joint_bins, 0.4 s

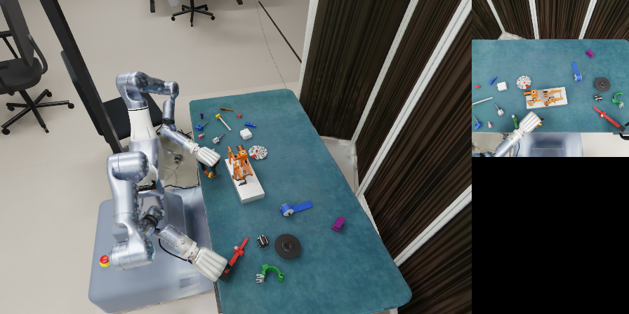R joints 0 -77 12 -126 -40 94 -38, 231 -421 98, 37 43 -82, 75 -66 0, 48, tips -24 92 114, -39 131 134, -34 78 77, -48 82 64, -65 80 58. L joints -32 -103 4 -93 83 63 43, 259 49 29, -4 -40 -92, 73 -64 24, 11, tips -6 103 108, 12 111 143, 13 82 71, 32 78 72, 49 80 66. Camera 225 -829 1142, 12 65 -75, 98 -19 -1

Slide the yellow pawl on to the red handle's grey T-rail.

128 128 128 128 128 128 128 111 128 128 128 128 128 128 128 128 128 128 128 128 128 128 128 114 136 137 133 148 127 152 0 128 128 128 128 128 128 128 128 128 128 128 128 128 128 128
